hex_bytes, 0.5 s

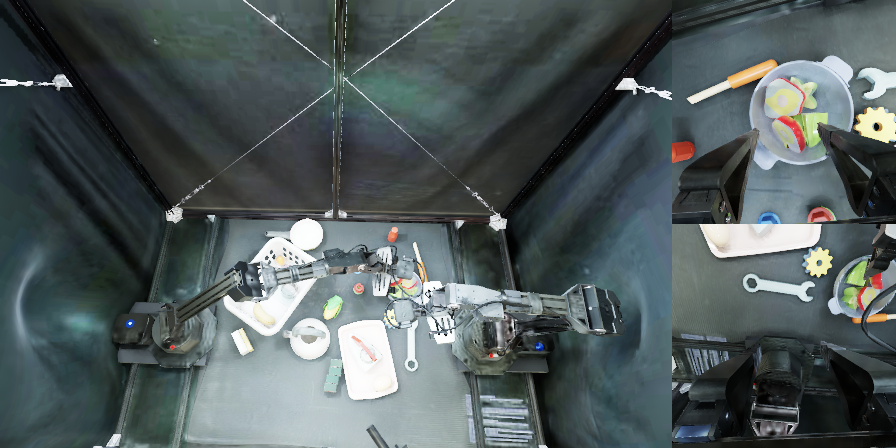R 267 1020 230, -1 100 -2, -10 2 100, 60. L 211 1171 399, 62 78 2, -14 14 -98, 59. Camera 1248, 1 89 45, 100 -1 0

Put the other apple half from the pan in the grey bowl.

8067F57F78098198020007D692554689A6BA51C4AE
